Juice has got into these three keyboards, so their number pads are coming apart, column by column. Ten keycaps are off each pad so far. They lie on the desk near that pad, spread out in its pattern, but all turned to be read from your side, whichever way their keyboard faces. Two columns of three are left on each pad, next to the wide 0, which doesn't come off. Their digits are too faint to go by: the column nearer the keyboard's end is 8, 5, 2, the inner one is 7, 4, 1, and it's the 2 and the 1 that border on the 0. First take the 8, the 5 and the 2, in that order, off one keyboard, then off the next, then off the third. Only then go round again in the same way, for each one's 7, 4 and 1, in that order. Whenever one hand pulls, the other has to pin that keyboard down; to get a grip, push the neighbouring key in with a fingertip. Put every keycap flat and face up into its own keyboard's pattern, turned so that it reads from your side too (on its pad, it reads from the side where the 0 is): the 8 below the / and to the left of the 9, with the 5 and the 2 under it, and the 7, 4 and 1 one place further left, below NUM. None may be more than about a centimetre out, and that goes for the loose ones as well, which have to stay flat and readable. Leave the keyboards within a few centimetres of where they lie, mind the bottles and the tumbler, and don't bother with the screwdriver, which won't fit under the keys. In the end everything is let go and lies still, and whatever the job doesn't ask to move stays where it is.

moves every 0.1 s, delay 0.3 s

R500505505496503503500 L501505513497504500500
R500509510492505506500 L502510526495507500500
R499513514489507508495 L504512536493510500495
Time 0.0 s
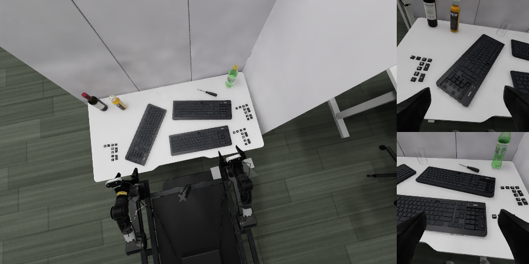C578 R536748276471547583595503531097 L395754247489559580595483526098

R500513516488508509495 L507512540493511500495
R500513516489509509493 L510511540493512501493
R500513516489509509493 L513511540494512501493
R500514516489509508493 L517511539494513501493
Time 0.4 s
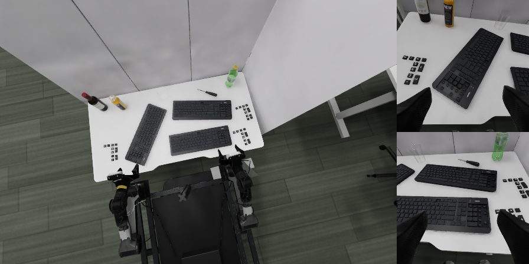C578 R535751279472552580596512526094 L396758255494564576597484520095

R501514516489510508493 L519512538494512501493
R501514515489510507493 L520511536494511501493
R501513515489510507493 L522509536495511501493
R501513514489511507493 L525507535496511502493
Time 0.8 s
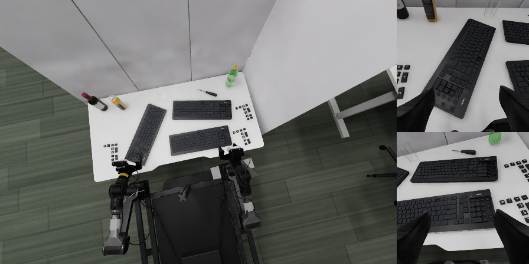C578 R535755284474560575596524514085 L400763267505572569599487507085

R500513514489511508493 L527508534496512502493
R499513513489512508493 L528508532496512502493
R500513513489512508493 L529509531496512502493
R500513513489512507493 L533509528496512502493
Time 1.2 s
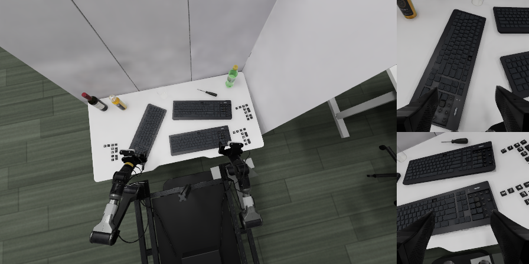C578 R536759289478568569595531500075 L407768277511578562599489495075

R501512514490511505493 L535510527496512502493
R500510514490512506493 L535510525496511502493
R500509514491512506493 L535510524496511502493
R501509514491512505493 L536511521496511502493
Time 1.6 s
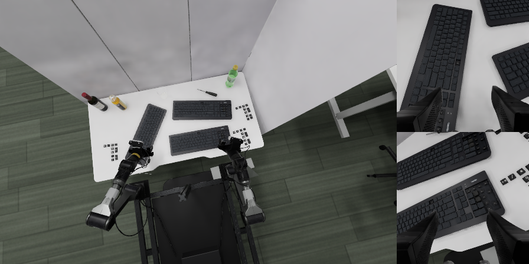C578 R536765292480576561591537483064 L417772286517583553598492482065

R501509514491512505493 L537511519496511502493
R501509514491512505493 L538511517496512503493
R501509513491513504493 L539511516496512503493
R500510513491513504493 L539513513495512504493
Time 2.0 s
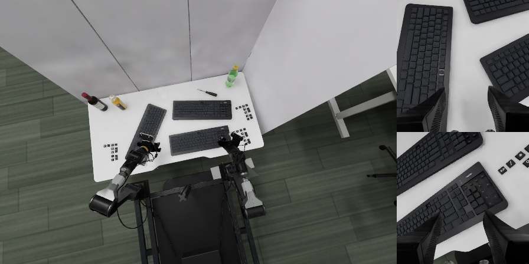C578 R536769296483583553585540466054 L428777293520587545595493471054

R500510513491514504493 L539514510495512504493
R500511513491513504493 L539515507495511504493
R500511512491512503493 L539515505495511505493
R501511512491512503493 L538514503495511505493
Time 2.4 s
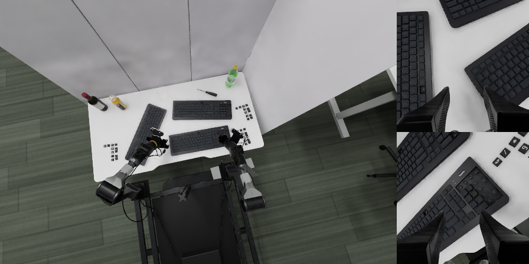C578 R537774300486588545577538449044 L440781299523589538591494459044

R500511512491513503493 L538514502495511505494
R501511512491514502500 L539514501495511505500
R501511511491515502500 L539514500495511505500
R501511511491514501500 L539514498496511505500
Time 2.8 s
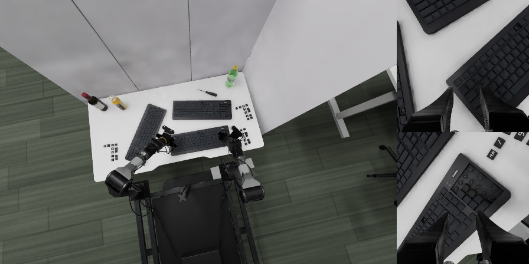C578 R537779303488593536569533436034 L453786301523592531586496448034

R501512510491514501500 L539514496496511505500
R501512508490514500500 L539514495496510505500
R502513507490513500500 L539514494496510505500
R502512506489513500500 L536513493496510505500
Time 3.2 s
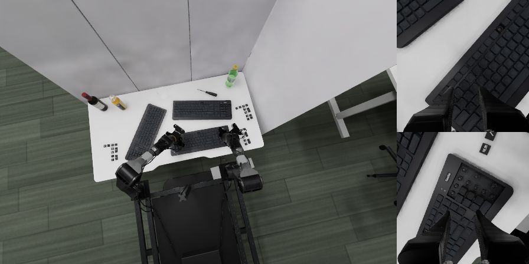C578 R538784307492596525555526421032 L468791301522595523578497438033

R502512506489513499500 L534512492497510505500
R502512505489514499500 L529510492497508505500
R503512505489515498500 L525508492498507505500
R503512505489515498500 L520506493498506504500
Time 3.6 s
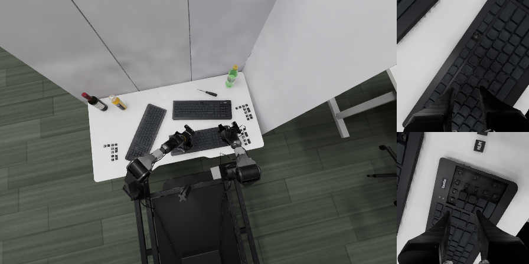C578 R538788309494598518544518412032 L479795300520596518572497431033

R503511505489514497500 L517506493498505503500
R503510504489514497500 L511508495498503503500
R503510504490513497500 L506511496498502503500
R503506501493509498500 L502512497498501503500
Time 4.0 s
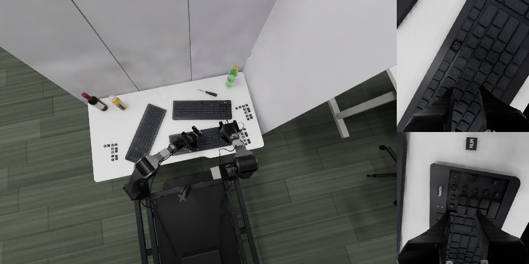C578 R539792312497600507530508405032 L487798299517597514567499426033

R503503500496505499500 L501511498498501503500
R503501499497502499500 L501510498498501502500
R503501499 L500510498498501502500
R503501498 L500509498
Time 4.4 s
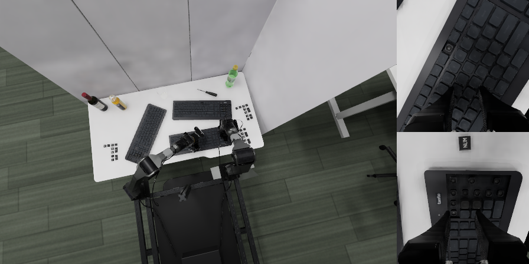C578 R539795313500600499518499402032 L489802298515598512566499425033

R502501498 L500509497499501502500
R502501499 L499510497498500503500
L499511497498500503500
R501503500 L499511496498501503500
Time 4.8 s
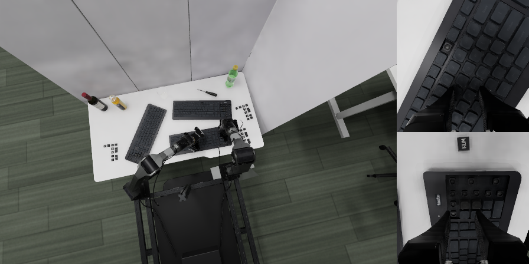C578 R540795313500600498517498402032 L489803298514598511566499425033

R500506500 L498512496498501503500
R500508500 L498513496498501503500
R500508501 L498514496498500503500
R500506500 L498514496498500503500
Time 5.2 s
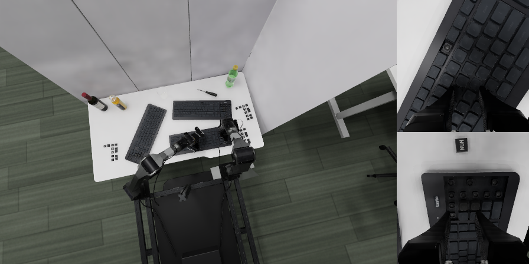C578 R540796313500600496517496401032 L489803298514598511566499425033

R500505499 L498514495498501503500
R500504498 L497514495498501503500
R500503498 L497514495498501503500
R500503498 L497514495498500503500
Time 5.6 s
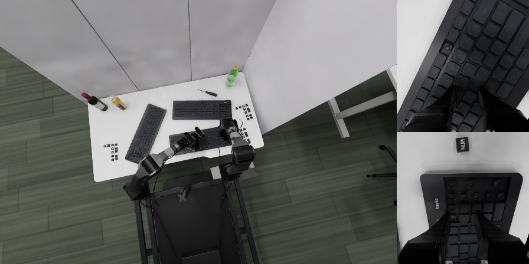C578 R540797314500600497517496401032 L489803298514598511566499425033

R500503498 L497514495498500503500
R500503498 L498513495498501502500
L498512496498500502500
L498512496498500502500
L497512496498500502500
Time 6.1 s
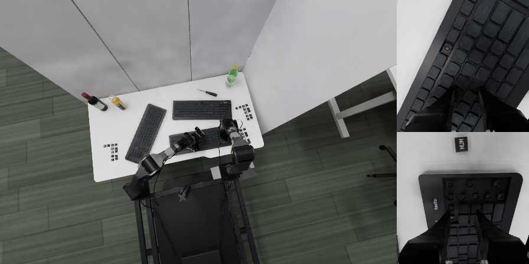C578 R540798313501600496517496401032 L489803298514598511566500424033

L497512496498500502500
L498512495498500502500
L498512496498500502500
L497512496498500502500
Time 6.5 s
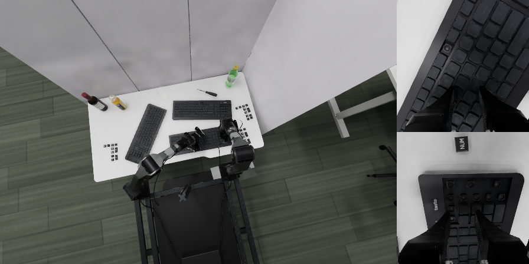C578 R540798313500600497517497401032 L489803298514598511565500424032

L498512496498500502500
L498512496498500502500
R501503500 L497512496498500502500
R503506500 L497512495498500502500
R503507500 L497512496498500502500
R502507501 L498512496498500502500
R501506501 L498512495498500502500
R500506501 L497512495498500502500
R501506499 L497512496498500502500
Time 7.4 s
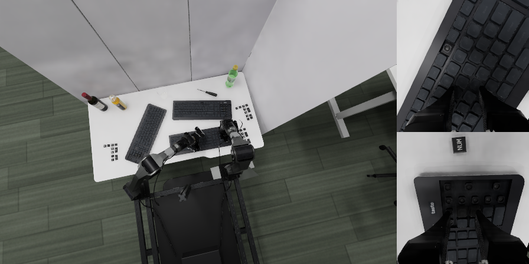C578 R541800312501600496516496401032 L489803298514598511565500424032

R501505498 L498512496498500502500
R501505498 L498512495498500502500
R501505497 L498512496498500502500
R501505496 L497512496498500502500
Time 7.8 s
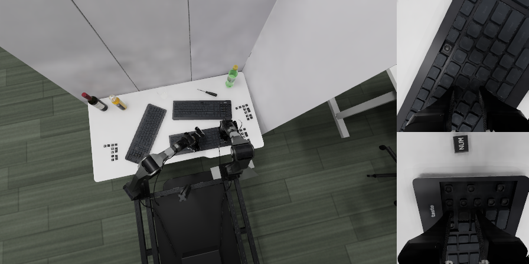C578 R541802313500600497516497401032 L489803298514598511565500424032

R501504496 L497512496498500502500
R501504496 L498512495498500502500
R502504496 L498512495498500502500
R501504496499500500495 L497512496498500502500
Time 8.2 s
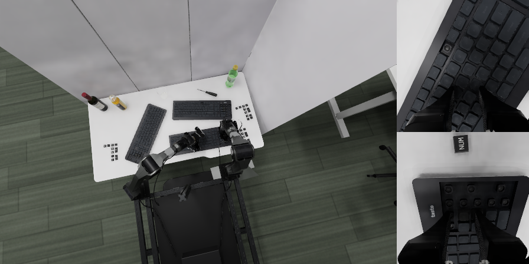C578 R541802313500600497516497401032 L489803298514598511565500424032

R501504496499500500495 L497512496498500502500
R501504496499500500493 L497512495498500502500
R501504496499500500493 L498512495498500502500
R501504497499500500493 L498512496498500502500
R501504497499500500493 L498512496498500502500
R501504497499500500493 L497512495498500502500
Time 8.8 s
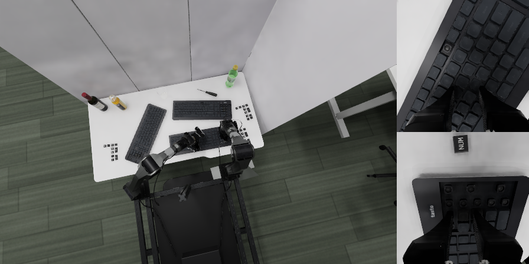C578 R541802313500600498516498401025 L489803298514598511565500424032

R501504498499500500493 L497512495498500502500
R501504498499500500493 L497512496498500502500
R501504498499500500494 L498512496498500502500
R501504498499500500495 L498512495498500502500
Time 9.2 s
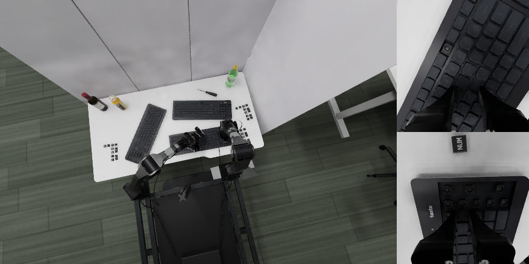C578 R541802312500600497516497401016 L489803298514598511565500424032

R501504498499500500495 L497512496498500502500
R501497499501500500507 L497512496498500502500
R501490499503500500500 L497512496498500502500
R501486499504500500500 L498512496498500502500
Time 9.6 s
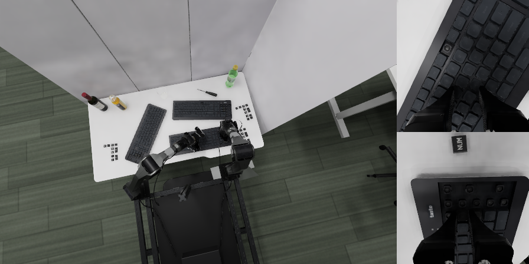C578 R541802312500600497516497401014 L489803298514598511565500424032

R500483500505500501500 L498512496498500502500
R500485501504499500500 L497512495498500502500
R500490500 L497512496498500502500
R501494499 L497512496498500502500
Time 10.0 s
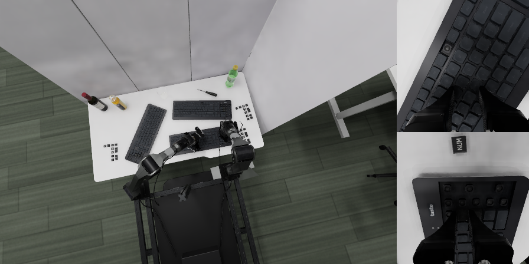C578 R541801312500600500516500401014 L489803298514598511565500424032

R500495499 L497512495498500502500
R500495499 L497512496498500502500
R500495499 L497512496498500502500
R500496500 L497512496498500502500
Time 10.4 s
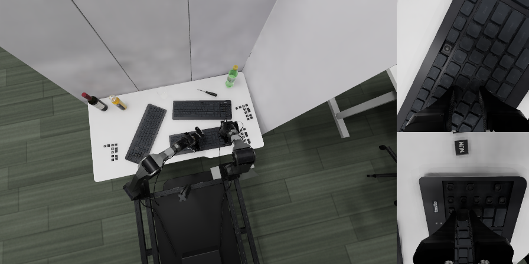C578 R541799313500600503516503401014 L489803298514598511565500424032

R500498500 L497512496498500502500
L497512496498500502500
L497512495498500502500
L497512496498500502500
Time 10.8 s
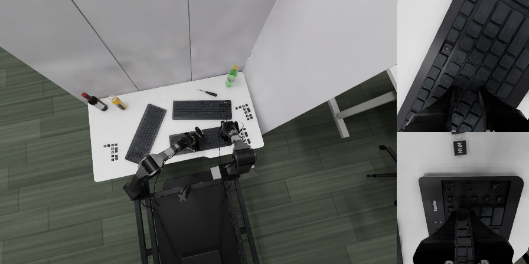C578 R541798312500600503517503401014 L489803298514598511565500424032

L497512496498500502500
L497512496498500502500
R511497501501499500500 L497512496498500502500
R523494501501497500500 L497512495498500502500
R533494500500496499500 L497512496498500502500
R537497499499495498500 L497512496498500502500
R537499499498495498500 L497512495498500502500
R537499500499494499500 L497512496498500502500
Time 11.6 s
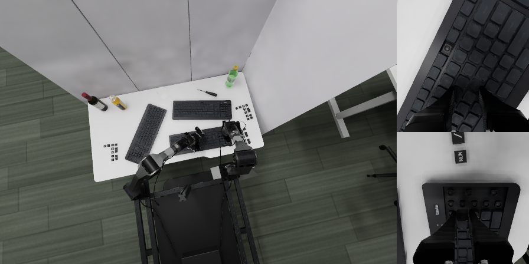C578 R545796313500600504517504402014 L489803298514598511565500424032

R537500502498494499500 L497512496498500502500
R534502502498494499500 L497512496498500502500
R525502502498495499500 L497512496498500502500
R520505501497496500500 L497512496498500502500
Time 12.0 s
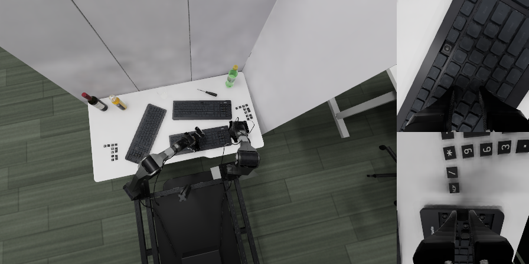C578 R557796312501600502521502402014 L489803298514598511565500424032

R518506501497496501500 L497512495498500502500
R517507501497496501500 L497512496498500502500
R515506501498496501500 L497512496498500502500
R512506501498497501500 L497512496498500502500
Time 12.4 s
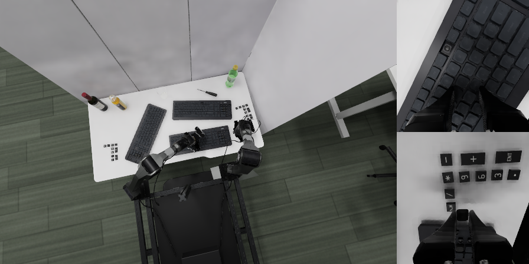C578 R565796312502600500525500403014 L489803298514598511565500424032

R508504501 L497512496498500502500
R505506501 L497512496498500502500
R503508501 L497512496498500502500
R502510502 L497512495498500502500
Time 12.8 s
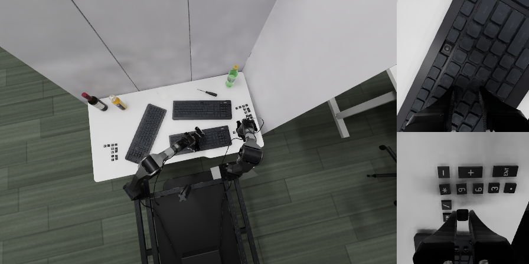C578 R569798312501600498528498404014 L489803298514598511565500424032

R502510502 L497512496498500502500
R502508502 L497512496498500502500
R502506501 L497512496498500502500
R501505500 L497512496498500502500
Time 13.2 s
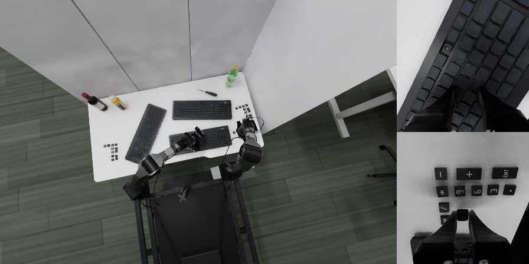C578 R570799312500600496528496404014 L489803298514598511565500424032

R501505500 L497512495498500502500
R501505500 L497512496498500502500
R501504499 L497512496498500502500
R501502499 L497512495498500502500
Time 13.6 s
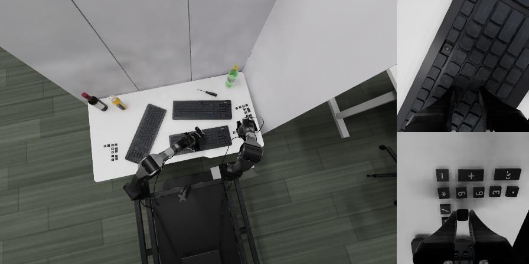C578 R570800312501600497528497404014 L489803298514598511565500424032

L497512496498500502500
L497512496498500502500
L497512496498500502500
L497512496498500502500
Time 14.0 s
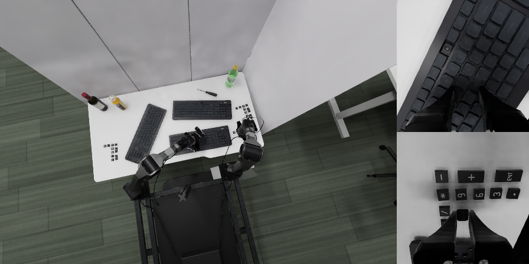C578 R570801312500600497529497404014 L489803298514598511565500424032

L497512496498500502500
L497512496498500502500
R500503501 L497512496498500502500
R500506501 L497512496498500502500
R500507501 L497512495498500502500
R500506501 L497512496498500502500
R500505501 L497512496498500502500
R500504501 L497512496498500502500
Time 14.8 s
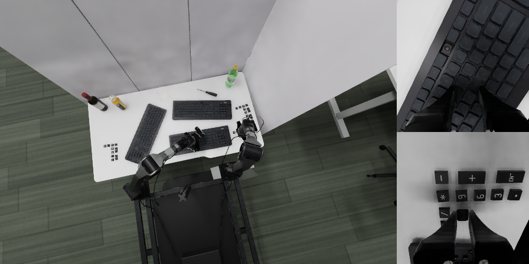C578 R570803312500600497529497404014 L489803298514598511565500424032

R500503500 L497512496498500502500
R500502500 L497512496498500502500
R500501500500500499514 L497512496498500502500
L497512496498500502500
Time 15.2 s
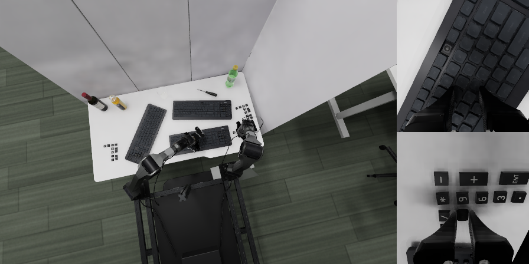C578 R570804313500600497529497404014 L489803298514598511565500424032

R500500500500500500496 L497512496498500502500
R500500500500501500493 L497512496498500502500
L497512496498500502500
L497512496498500502500
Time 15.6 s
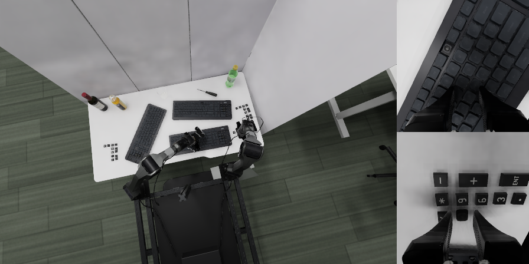C578 R570804312501600497530497405025 L489803298514598511565500424032

L497512496498500502500
L497512495498500502500
R499493500502500499500 L497512495498500502500
R499486500505500499500 L497512496498500502500
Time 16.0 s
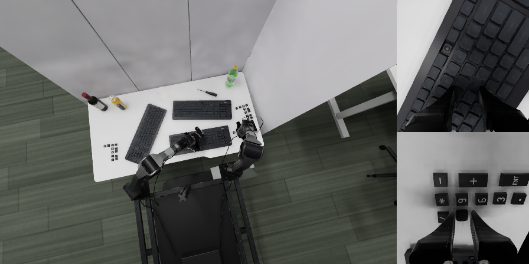C578 R570804312501600497530496405019 L489803298514598511565500424032

R489480499506503499500 L497512496498500502500
R479478498506505499500 L497512496498500502500
R470480497504506500512 L497512496498500502500
R466483495503507501512 L497512496498500502500
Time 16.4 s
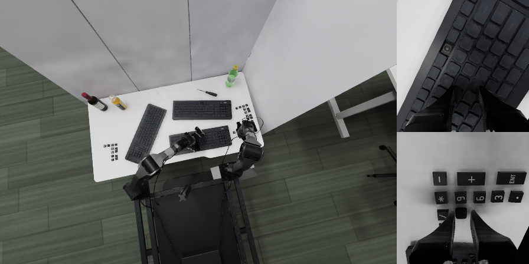C578 R570801312502600500529499404019 L489803298514598511565500424032

R464488493500506502506 L497512495498500502500
R462492492499506503500 L497512496498500502500
R462495492497505503500 L497512496498500502500
R465497492496504502500 L497512496498500502500
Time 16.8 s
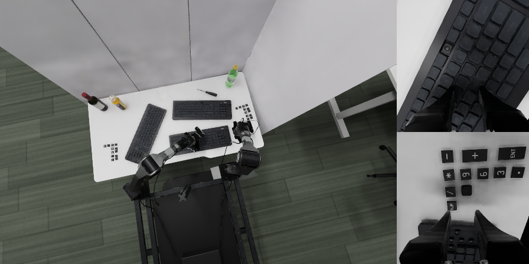C578 R562796312503600505524504403030 L489803298514598511565500424032

R474498493497503502500 L497512495498500502500
R478499494497503501500 L497512495498500502500
R480500495496502501500 L497512496498500502500
R482501495496502501500 L497512496498500502500
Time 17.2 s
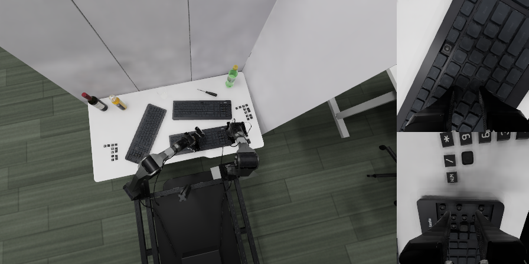C578 R551795310501600502519502402030 L489803298514598511565500424032

R484501496496502501500 L497512496498500502500
R487500499497501501500 L497512496498500502500
R490499500 L497512496498500502500
R493501501 L497512496498500502500
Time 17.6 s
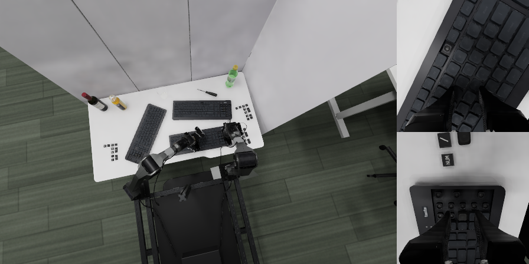C578 R545796308501600499518499402030 L489803298514598511565500424032

R496503501 L497512496498500502500
R497505502 L497512496498500502500
R497506502 L497512496498500502500
R497504502 L497512496498500502500
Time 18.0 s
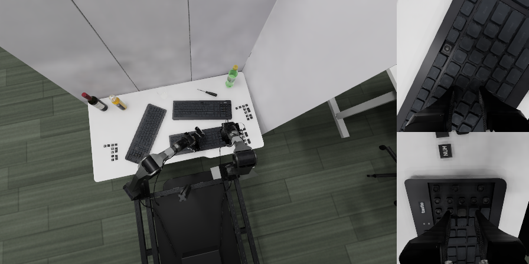C578 R543797308501600497517497402030 L489803298514598511565500424032

R497502501 L497512496498500502500
R497501500 L497512496498500502500
R498500499 L497512496498500502500
R498500499 L497512495498500502500
